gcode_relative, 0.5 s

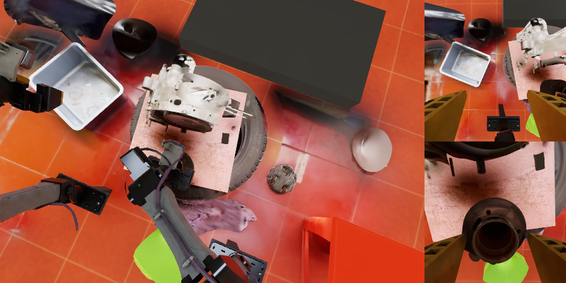R 219 3 109, 34 -2 -94, 6 -100 4, 93. L 277 359 320, 50 0 -87, 1 -100 0, 93. Camera 212 -136 834, 19 7 -98, 37 -93 0

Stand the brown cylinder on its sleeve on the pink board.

T1 G91 G1 X0.2 Y0.7 Z-9.2 A0.0 B-0.2 C0.0 S93.0
